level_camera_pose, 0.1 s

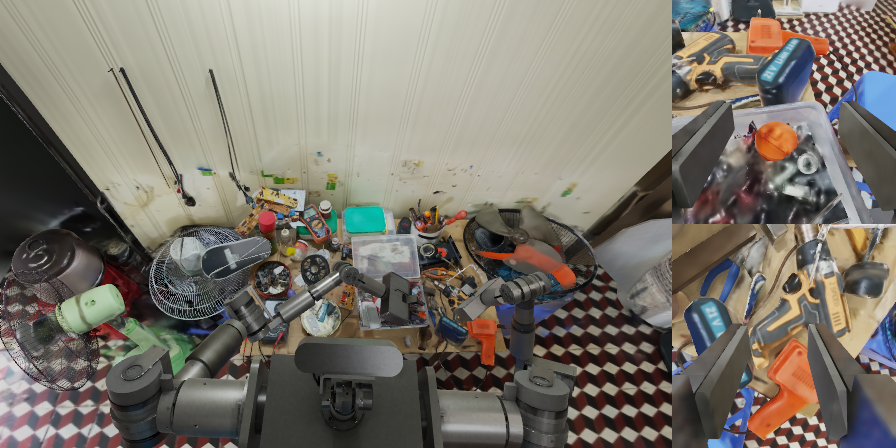R 462 1124 443, 1 96 29, 79 -18 59, 26. L 317 1169 427, 82 54 -17, -15 -9 -98, 50. Camera 1330, 2 83 55, 100 -3 0
R615781361501596529579482559026 L579792357582554483485491402050

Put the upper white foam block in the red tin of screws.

L579792357582554483485491401050
